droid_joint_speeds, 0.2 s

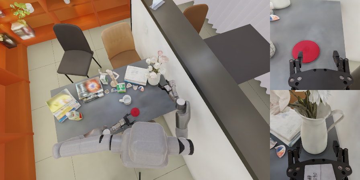R joints 0 21 1 -126 17 54 17, 491 -174 192, 85 39 -36, 42 -91 1, 70. L joints 62 77 16 -130 -19 -25 9, 180 98 60, 56 -77 -30, -81 -58 0, 69. Camera 76 60 1124, 34 2 -94, 5 -100 0

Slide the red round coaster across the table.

[0.00, 0.00, 0.00, 0.00, 0.00, 0.00, 0.00, 0.00, -0.40, -0.11, 0.07, 0.00, -0.20, 0.36, -0.42, 0.00]
